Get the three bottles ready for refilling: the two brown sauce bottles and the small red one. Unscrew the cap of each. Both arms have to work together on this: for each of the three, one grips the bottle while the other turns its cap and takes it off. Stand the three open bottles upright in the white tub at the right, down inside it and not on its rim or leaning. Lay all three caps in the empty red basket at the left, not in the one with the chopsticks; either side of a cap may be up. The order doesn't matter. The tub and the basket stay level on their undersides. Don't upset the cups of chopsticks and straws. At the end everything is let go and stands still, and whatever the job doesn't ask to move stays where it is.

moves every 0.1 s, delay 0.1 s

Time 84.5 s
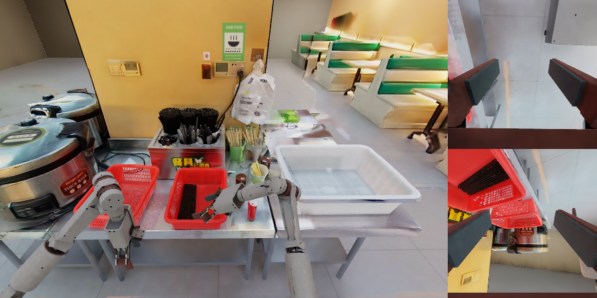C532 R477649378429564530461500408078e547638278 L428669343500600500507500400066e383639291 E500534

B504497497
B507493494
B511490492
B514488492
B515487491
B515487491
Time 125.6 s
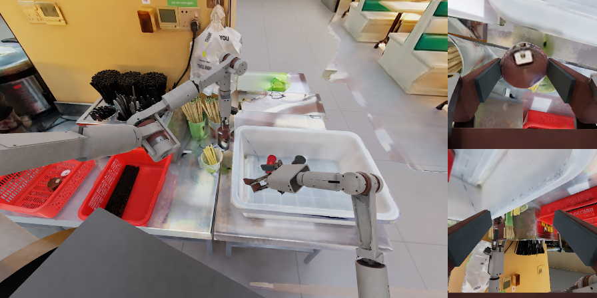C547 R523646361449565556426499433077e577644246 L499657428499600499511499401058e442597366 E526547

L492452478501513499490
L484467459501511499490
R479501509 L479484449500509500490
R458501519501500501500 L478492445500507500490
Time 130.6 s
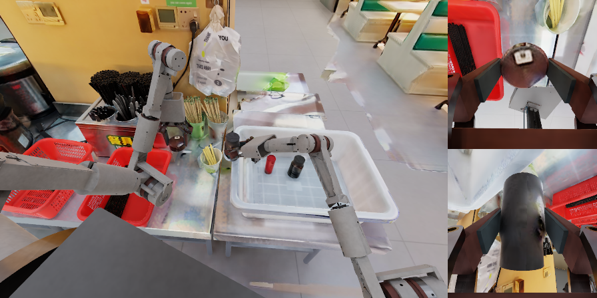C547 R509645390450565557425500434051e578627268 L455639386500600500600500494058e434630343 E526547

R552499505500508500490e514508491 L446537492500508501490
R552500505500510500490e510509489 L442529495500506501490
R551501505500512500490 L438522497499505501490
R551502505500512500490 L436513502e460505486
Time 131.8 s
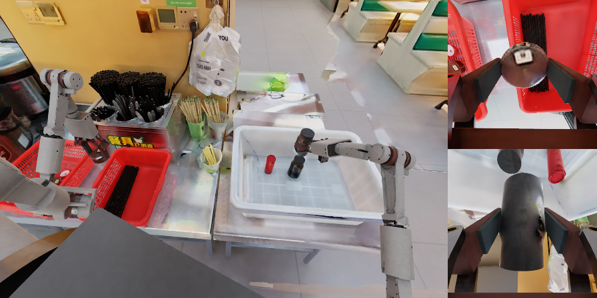C547 R577646397484565575402501478051e587634260 L376656389500600500598500479058e377635326 E526547

R549502504500512500490 L438503494
R550503505500512500490e492496504 L438504485
R550504505500512500490e487495506 L439505479
R540518503500510501490 L440505476
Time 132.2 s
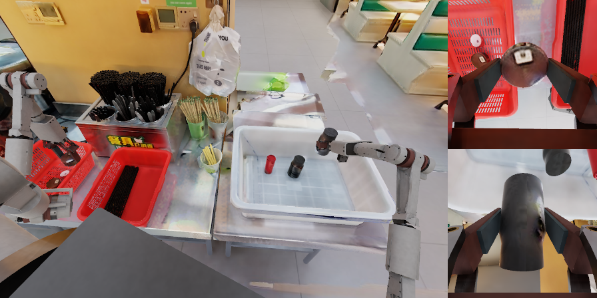C547 R599648399499565576400501497051e586634260 L349658385500600500598500480058e365632320 E526547

R532532502500507500490 L441505475
R518544501499504500490e487505493 L441507475
R505550499e481505492 L442508474
R497550499 L454526479
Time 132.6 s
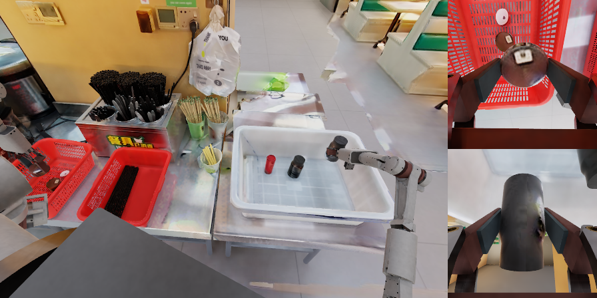C547 R607664398506564576400502506051e580638256 L320664372500600500598500480058e352632308 E526547

R499548499 L466544485
R500540498 L483553490
R500533498 L497555495
R500526499e496501498 L502545497
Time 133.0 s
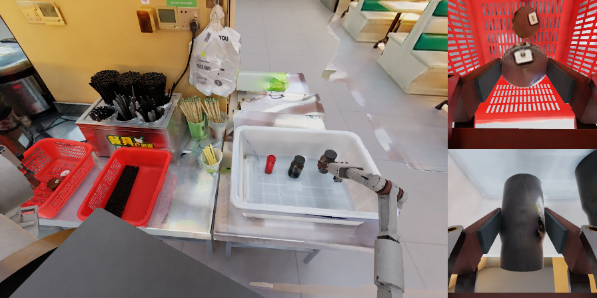C547 R609680401505564576400501506051e581638255 L311679371499600501598501480058e354631302 E526547

R500521499e496500499 L501535498
R499516500 L501526499
R499513500 L501520498
R500510500 L500515499
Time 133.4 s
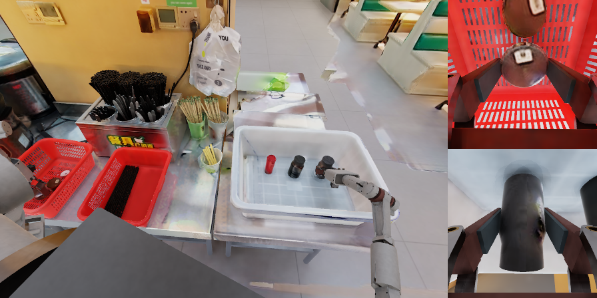C547 R610689401505565576400501506051e581638254 L312694371499600500598501480058e357634299 E526547

R500508500 L501511499
R500504499 L501505500
hold
hold
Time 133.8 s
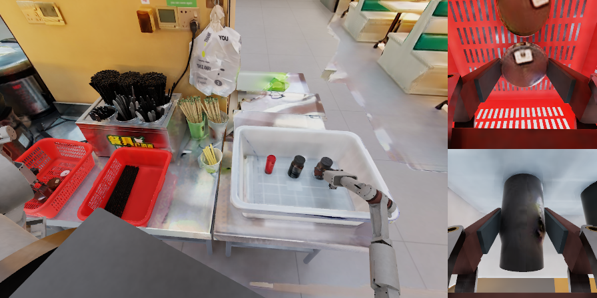C547 R610691401505564576400501506051e581638254 L312698370500600500598500480058e358635299 E526547

hold
R499501500500500500527 L500500499500500500514
R500500500500500500527 L500500500500500500513
R500500500500500500523 L500500500500500500511
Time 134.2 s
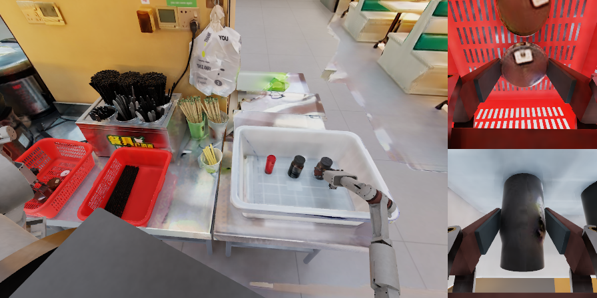C547 R610691401505564577400501506061e581638254 L312698370500600500598500480062e358635299 E526547

R500500500500500500507
hold
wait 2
R499477496 L500479500
R499455493 L500459501
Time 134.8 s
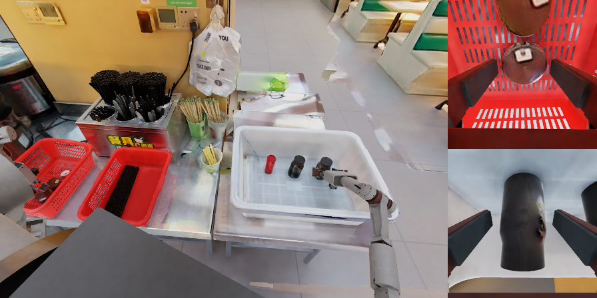C547 R610689400505565576400501506076e581638254 L312697369500600499598500480069e358635299 E526547

R500442492 L498448502
R499437491 L498443502
R500442493 L498449502
R500449493 L499457502
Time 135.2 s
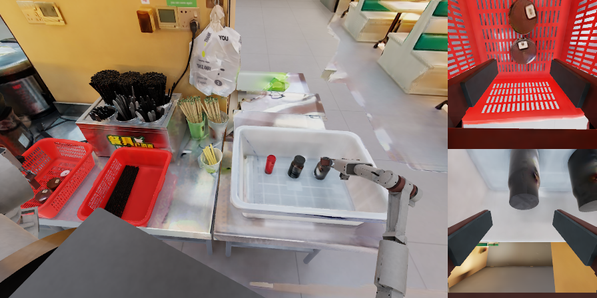C547 R610666396505565576400500506076e578638255 L312675369500600498598500480069e353630303 E526547

R499460495e492492509 L500467502
R500469497e493493508 L499473502
R499484499 L499486501
R500495500 L499497501
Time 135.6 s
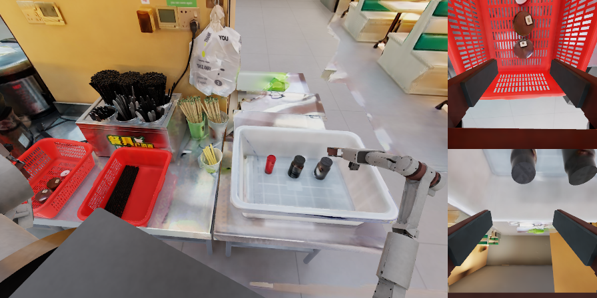C547 R610650394505564576400501506076e576635258 L312662369500600499598500480069e350626307 E526547

hold
hold
hold
hold
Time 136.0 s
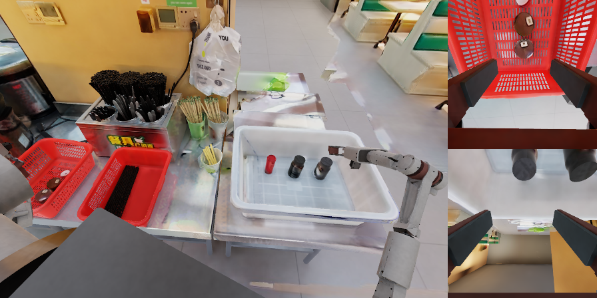C547 R610649394505564577400501506076e576635258 L311662370499600499598500480069e350626307 E526547

hold
hold
hold
hold
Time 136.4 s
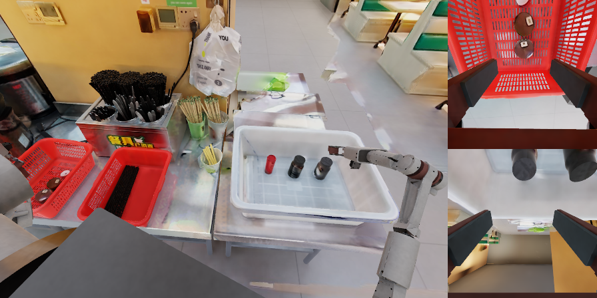C547 R610649394505564577400501506076e576635258 L311662370499600499598500480069e350626307 E526547

hold
hold
hold
hold
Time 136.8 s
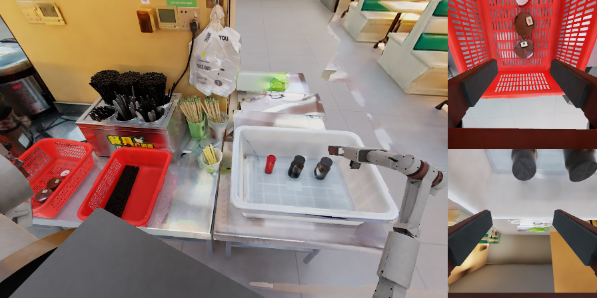C547 R610649394505564577400501506076e576635258 L311662370499600499598500480069e350626307 E526547

done
